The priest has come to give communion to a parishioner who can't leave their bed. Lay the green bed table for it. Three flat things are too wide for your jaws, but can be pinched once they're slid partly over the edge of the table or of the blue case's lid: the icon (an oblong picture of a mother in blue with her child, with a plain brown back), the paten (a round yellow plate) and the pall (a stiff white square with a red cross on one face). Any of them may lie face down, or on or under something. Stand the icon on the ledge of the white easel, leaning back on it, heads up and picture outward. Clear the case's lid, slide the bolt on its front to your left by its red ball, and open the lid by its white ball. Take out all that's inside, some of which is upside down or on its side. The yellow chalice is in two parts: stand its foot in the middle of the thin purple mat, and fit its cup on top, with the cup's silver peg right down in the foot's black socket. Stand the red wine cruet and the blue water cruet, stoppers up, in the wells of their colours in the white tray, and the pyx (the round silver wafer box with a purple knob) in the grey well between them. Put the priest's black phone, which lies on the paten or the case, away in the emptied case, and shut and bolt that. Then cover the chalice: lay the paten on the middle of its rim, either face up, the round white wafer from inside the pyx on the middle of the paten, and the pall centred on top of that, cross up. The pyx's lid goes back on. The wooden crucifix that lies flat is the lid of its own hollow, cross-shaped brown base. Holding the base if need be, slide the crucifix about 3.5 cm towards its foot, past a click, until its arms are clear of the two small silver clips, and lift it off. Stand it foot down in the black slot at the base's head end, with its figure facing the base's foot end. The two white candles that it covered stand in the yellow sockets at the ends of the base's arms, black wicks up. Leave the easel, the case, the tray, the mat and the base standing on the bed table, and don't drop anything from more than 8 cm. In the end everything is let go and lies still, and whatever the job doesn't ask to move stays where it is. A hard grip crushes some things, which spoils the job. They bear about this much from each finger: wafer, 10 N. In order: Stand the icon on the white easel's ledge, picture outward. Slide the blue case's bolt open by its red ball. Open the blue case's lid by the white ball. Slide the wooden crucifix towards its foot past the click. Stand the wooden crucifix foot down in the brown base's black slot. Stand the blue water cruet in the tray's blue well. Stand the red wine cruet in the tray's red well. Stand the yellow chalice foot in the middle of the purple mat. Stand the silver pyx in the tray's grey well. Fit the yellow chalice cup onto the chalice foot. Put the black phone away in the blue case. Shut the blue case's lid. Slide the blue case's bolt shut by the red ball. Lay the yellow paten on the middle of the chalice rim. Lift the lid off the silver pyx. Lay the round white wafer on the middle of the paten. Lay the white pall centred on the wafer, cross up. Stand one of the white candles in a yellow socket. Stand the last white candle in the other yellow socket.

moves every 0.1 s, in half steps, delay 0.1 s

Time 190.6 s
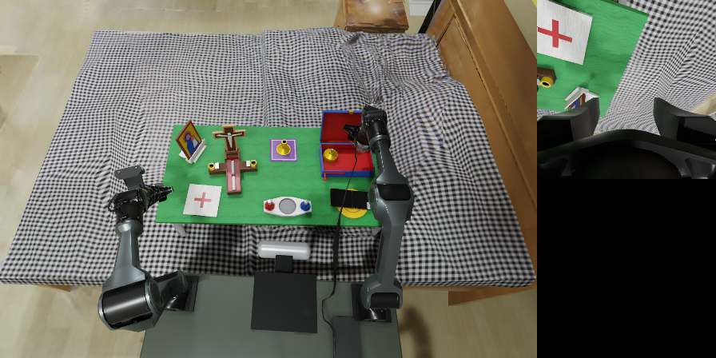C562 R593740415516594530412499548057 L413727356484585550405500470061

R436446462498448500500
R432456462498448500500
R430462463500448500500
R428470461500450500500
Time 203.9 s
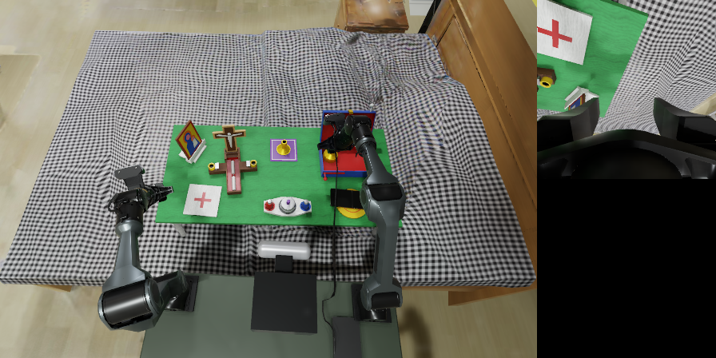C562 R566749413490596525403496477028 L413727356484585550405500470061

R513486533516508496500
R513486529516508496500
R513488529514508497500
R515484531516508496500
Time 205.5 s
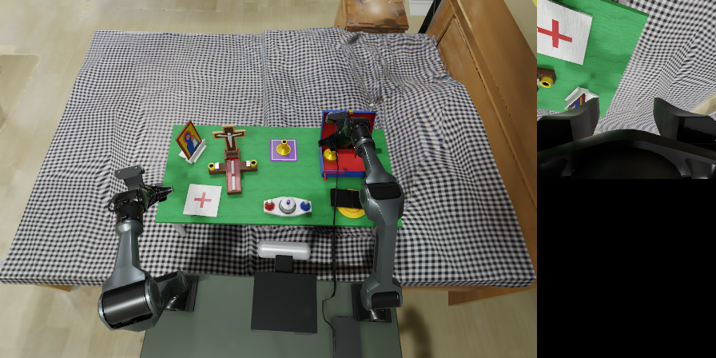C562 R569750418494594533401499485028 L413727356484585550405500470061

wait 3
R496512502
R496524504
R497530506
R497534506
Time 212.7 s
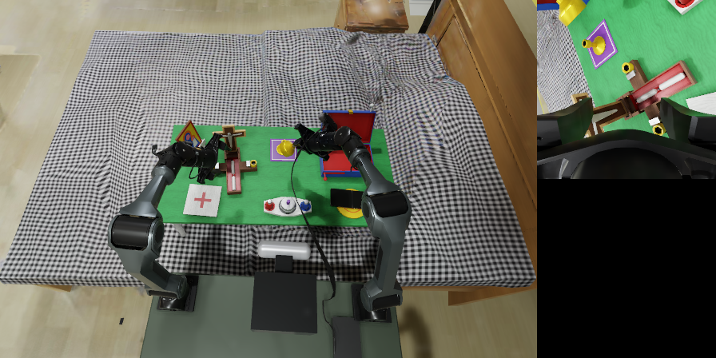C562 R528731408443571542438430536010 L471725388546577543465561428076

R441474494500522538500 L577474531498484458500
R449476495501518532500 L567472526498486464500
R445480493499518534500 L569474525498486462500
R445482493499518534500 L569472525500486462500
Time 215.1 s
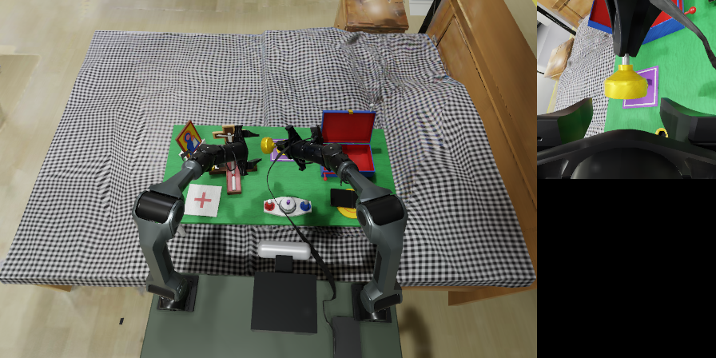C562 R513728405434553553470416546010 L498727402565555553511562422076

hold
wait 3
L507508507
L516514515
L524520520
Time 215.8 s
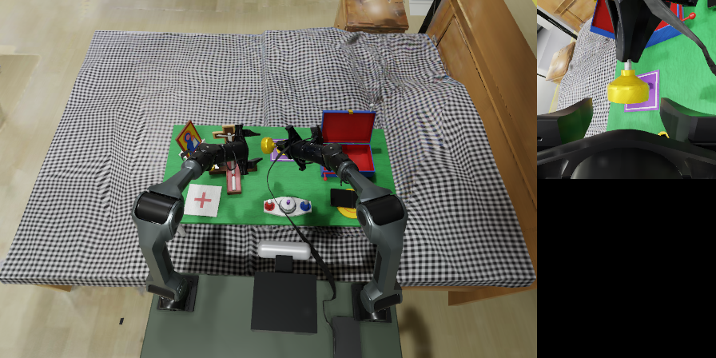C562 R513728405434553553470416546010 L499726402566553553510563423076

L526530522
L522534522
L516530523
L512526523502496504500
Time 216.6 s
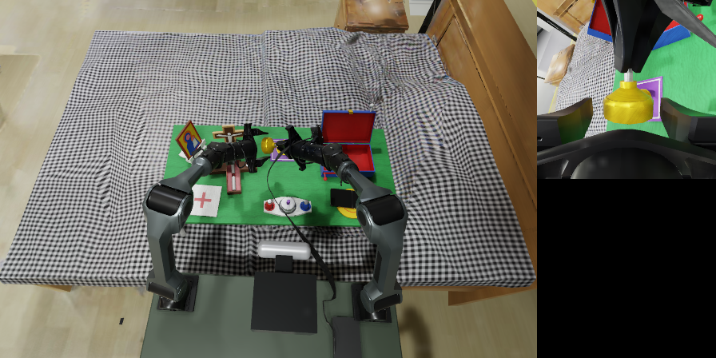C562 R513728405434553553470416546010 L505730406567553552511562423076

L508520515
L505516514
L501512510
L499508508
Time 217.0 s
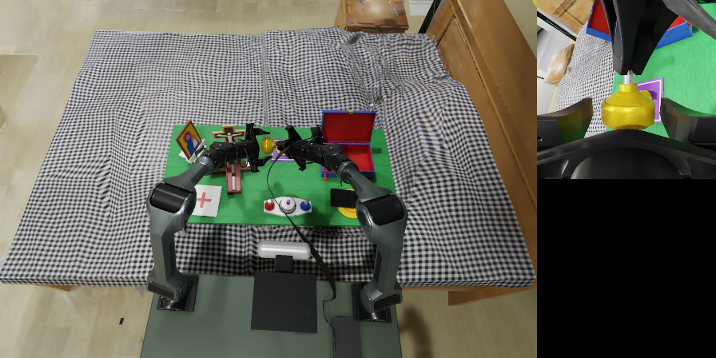C562 R513728405434553553470416546010 L507732408567553552511562423076

L497508506
L497508506
L495510507
L495510507
L496508504
L498504502
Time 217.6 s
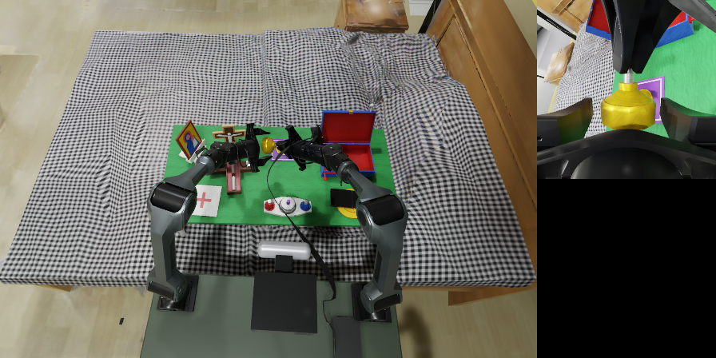C562 R513728405434553553470416546010 L507733408566554553511562423076

hold
L500500500500500502495
L500500500500500500495
L500500500500500500490
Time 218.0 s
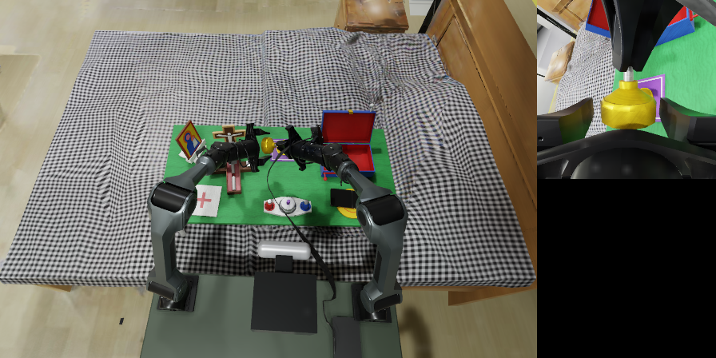C562 R513728405434553553470416546010 L507733409565554553511563423073

L500500500500500500490
L500500500500500500490
L500500500500500500490
L498500500500500500490
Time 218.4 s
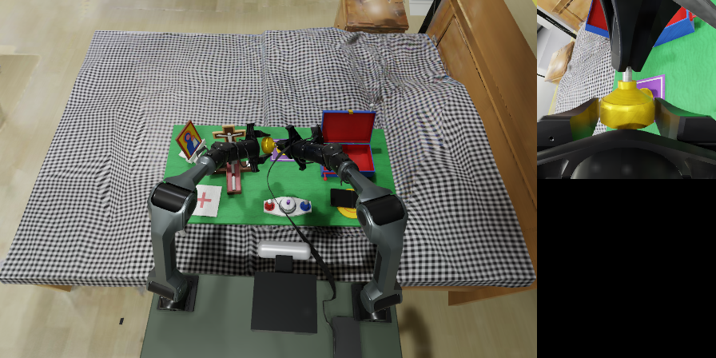C562 R513728406434553554470416546010 L507733409566554553511563423061

L498500500500500500490
L498500500500500500495
L498500500500500500495
L498500500500500500495
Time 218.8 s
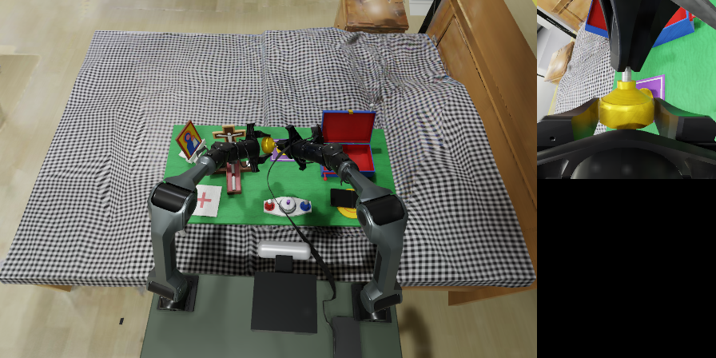C562 R513728406434553554470416546010 L507733409566554553511563423060

L498500500500500500505
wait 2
R498502498500500500516
R498502498500500500516
R498502498500500500510
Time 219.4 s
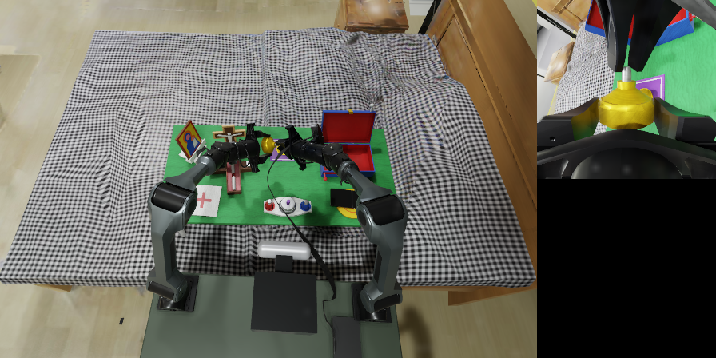C562 R513728406434553554470416546020 L507733409566554553510563423060

hold
hold
hold
hold
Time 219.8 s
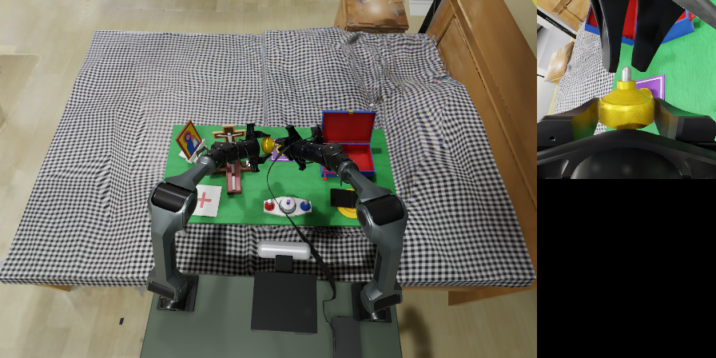C562 R513728406434552554470416546025 L507733409566554553510563423060

hold
R511494493
R519488488
R523484486
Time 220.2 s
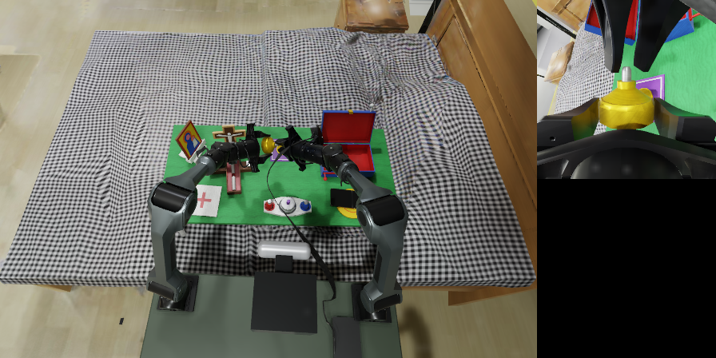C562 R513728405434553553470416546025 L507733409566554553510563423060

R525486487
R523490490
R521494492
R519494492
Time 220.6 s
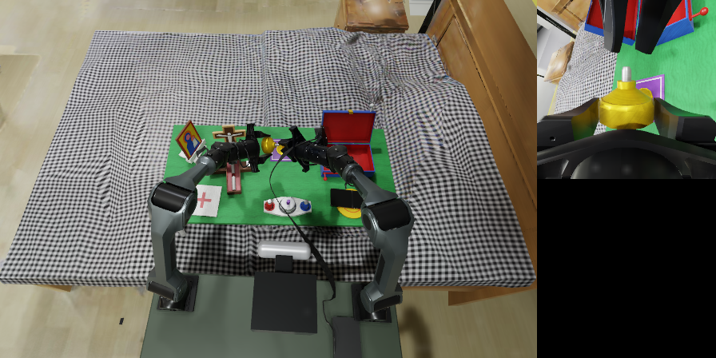C562 R516725402434552554471416545025 L507733409566554553510563423060

R519494492
R519496492
R516500494
R510504497
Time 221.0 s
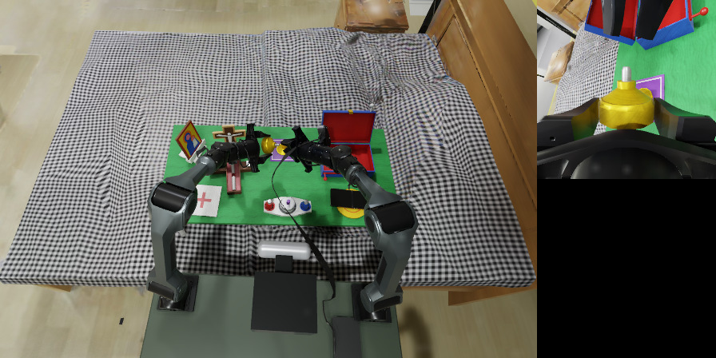C562 R518723401434552554471416545025 L507733409566554553510563423060

R508506499
R506506499
R506506499
R506506501
R506506501
R504504502
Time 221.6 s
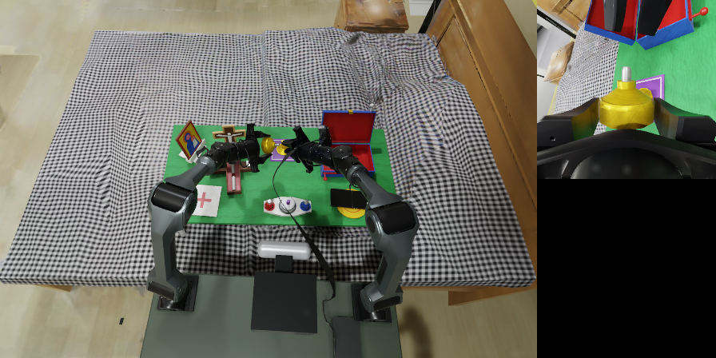C562 R518723401434552554470416545025 L507733409566554553510563423060

hold
hold
hold
R523502488499500490500 L502472502511502505500
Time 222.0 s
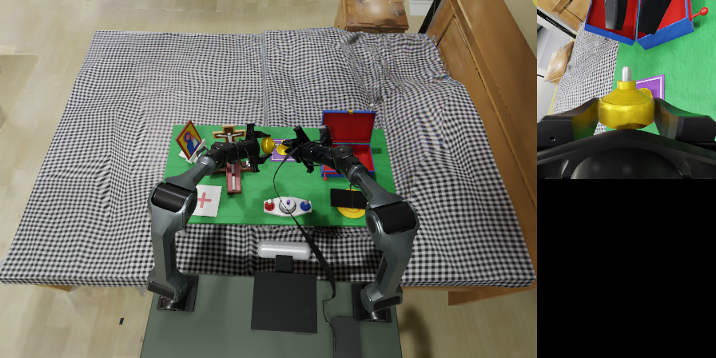C562 R519723401434552554470416545025 L507733409566554553510563423060

R544502476498500482500 L502446504521504510500
R565498461499498474500 L501430508529504513500
R574494457501498472500 L505420510536504515500
R574494459501498472500 L505424512534502515500
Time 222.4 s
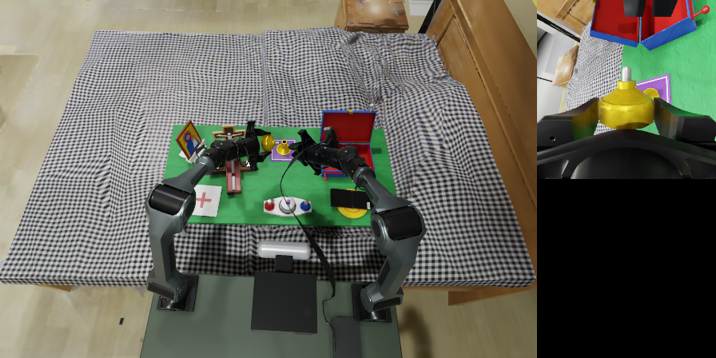C562 R526723396438559552461420545025 L507728409565552555505569428060

R576496460499498472500 L505432514534502517500
R578498460499500470500 L506436516532500517500
R581500462501500470500 L504438518534500519500
R583500464503502468500 L504440520534498519500
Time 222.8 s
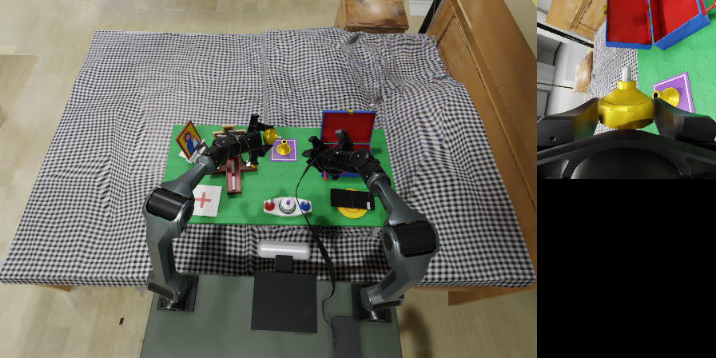C562 R537721388446568549447427543025 L508719409563548560497579439060

R585500465503502468500 L502442522534498521500
R583502468501502470500 L500442522534498521500
R585504467501502470500 L500444522534498521500
R585504467503502468500 L500444524536496521500
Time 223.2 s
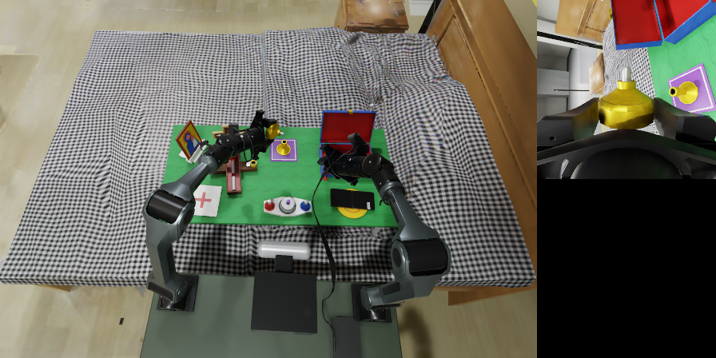C562 R550719380456576548435436541025 L510713411561546565487586451060

R585506469503502468500 L501446526536496521500
R586506471503502468500 L499446526536494523500
R586508473503502468500 L497448526536494523500
R586508473503502468500 L497450526536492523500
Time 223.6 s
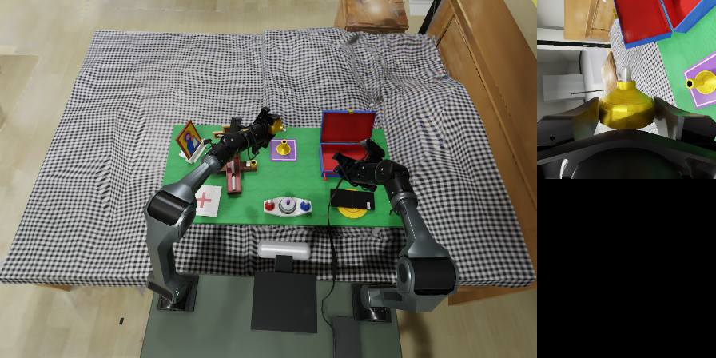C562 R562718371468582547425448540025 L512708412559542569478590464060

R586512473503500468500 L497450528536492523500
R588514473505498465500 L497452530539492524500
R588514475505498465500 L497454532539492524500
R588516477505498465500 L495462533537492527500
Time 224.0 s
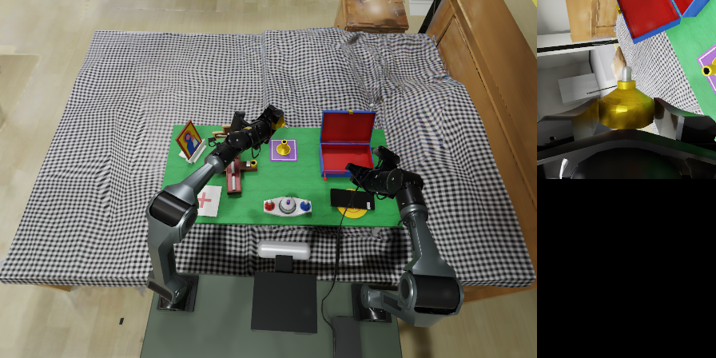C562 R575718364481586547417460539025 L514704414556538573468592477060

R588518477503498466500 L495468535537490527500
R588520477503496466500 L495470535537490527500
R588524477503496466500 L495468535537488527500
R590528477502496464500 L495466535539488526500
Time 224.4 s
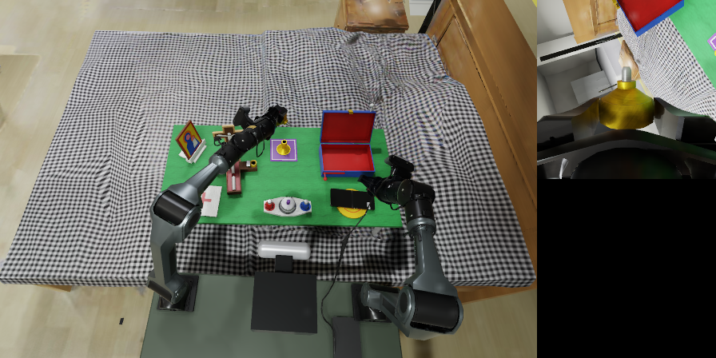C562 R587718356494588548411474537025 L516703416553535577457590489060

R588530479502496464500 L493464535539488528500
R591536483504496463500 L493466535539488528500
R591540485505496465500 L491466535541488528500
R587544487505496465500 L491466533541488528500
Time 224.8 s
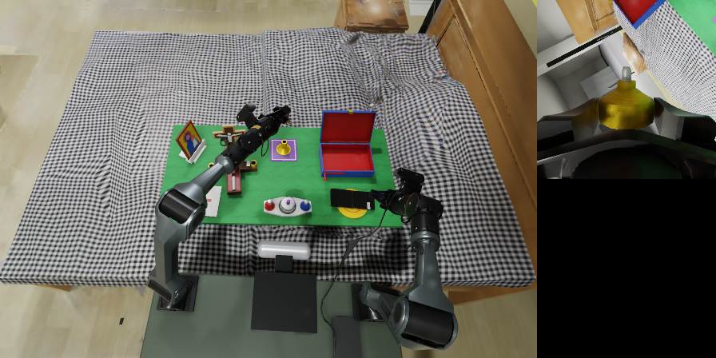C562 R599722348506588547407488535025 L518703419550532580446584500060

R564530502505496473500 L493466535543488532500
R542518514506498481500 L498464536548488534500
R526508524505498489500 L498466538552488537500
R522506524505500491500 L498468538554488539500
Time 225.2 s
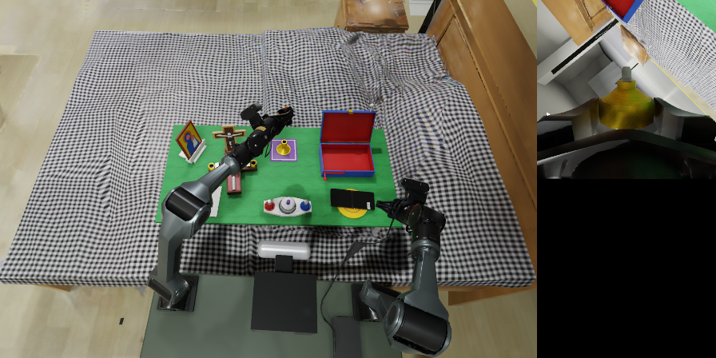C562 R606726345513587547406496533025 L519706421546530584434574510060

R520508524505500491500 L498472538554488541500
R520508524505500491500 L498472538554488541500
R518508522503500494500 L498474536554490541500
R512504517 L497474534556490541500
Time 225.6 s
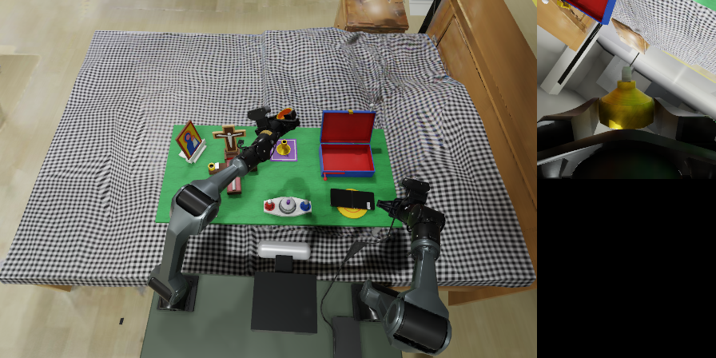C562 R607727346515586548406498533025 L521712425542527587420556521060

R507500511 L499482532556492541500
R503498506 L501484530556492541500
R500498504 L501492528554494541500
L500492524552496539500
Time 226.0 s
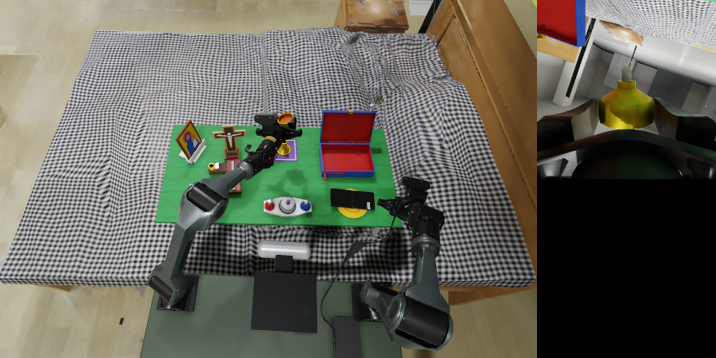C562 R608727347516586549406499533025 L522723428538525589410533529060

L500474520549496529500
L500462516546496522500
L499454514544498514500
L499448512541498510500
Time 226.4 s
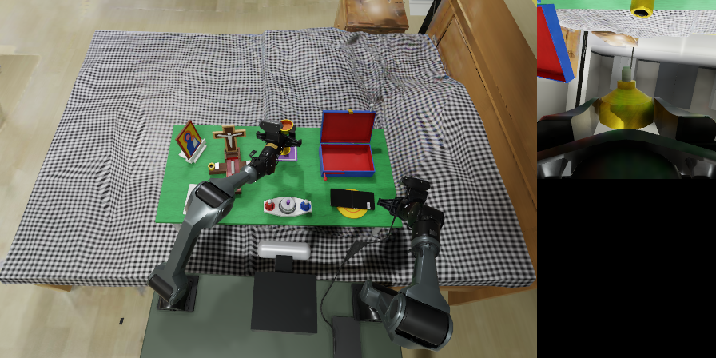C562 R608727348516585549406499533025 L522734430536525590407514533060

L501444512539498508500
L499442512537496506500
L499438512537496506500
L499434512539498504500
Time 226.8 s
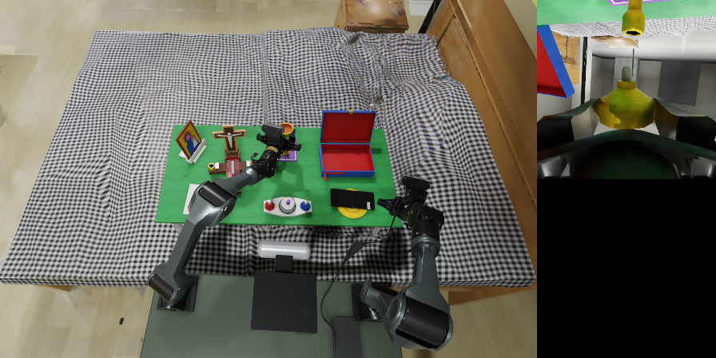C562 R608727348516585549406499533025 L523739430536526590407508535060

L501430512538498502500
L501428512538498502500
L499426512538496500500
L499420512538496498500
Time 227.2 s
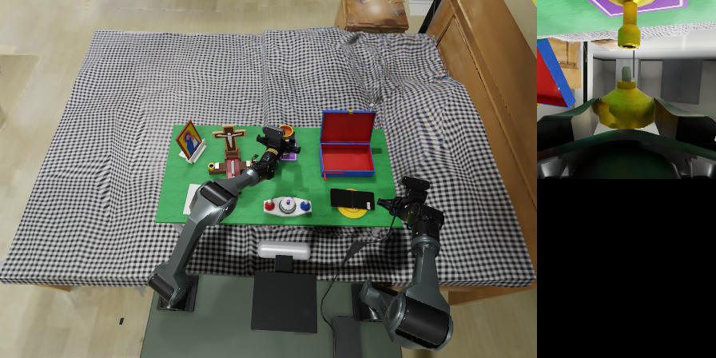C562 R608727348516585549406499533025 L523742430536526590407504536060

L501414512538496498500
L501412510536498496500
L501410510536498496500
L501410510536498494500
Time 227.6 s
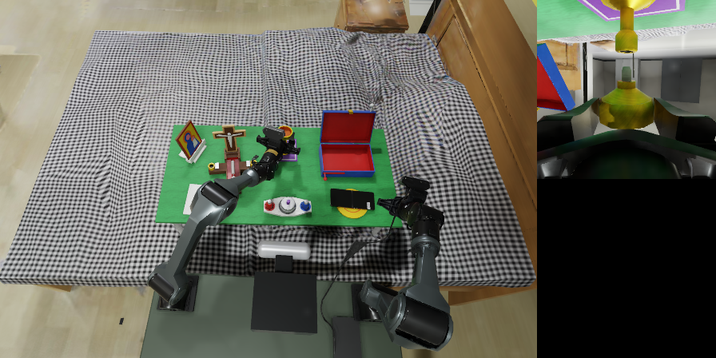C562 R608727348516585549406499533025 L522743430535526590407502536060

L499416510534496495500
L497426508527494493500
L495438509521494492500
L495454507516496494500
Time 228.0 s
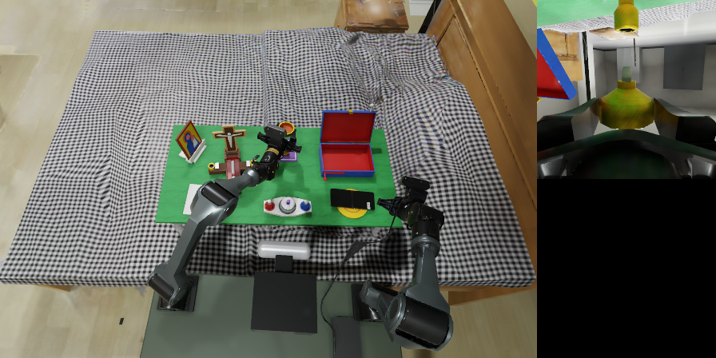C562 R608727348516585549406499533025 L523737431536517592407498537060

L492472505512496495500
L494488503506498497500
L496498502
L498504500
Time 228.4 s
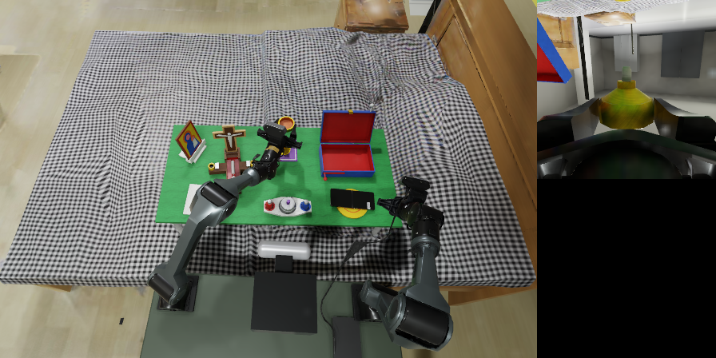C562 R608727348516585549406499533025 L523732432535511593406498535060

L498506500
L498506500
L498504500
L498504500
L498504500
L498504500
L498504500
L498504500
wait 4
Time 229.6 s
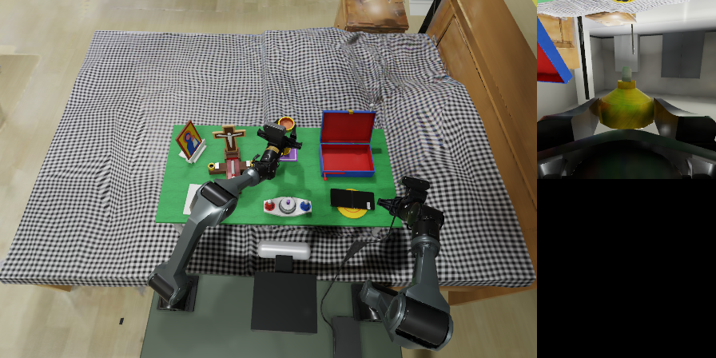C562 R608727348516585549406499533025 L523732432535511593407498536060

L502512500
L502524500496500500500
L500532500
L500542500494500503500
L500546500492500503500
L500546500492500503500
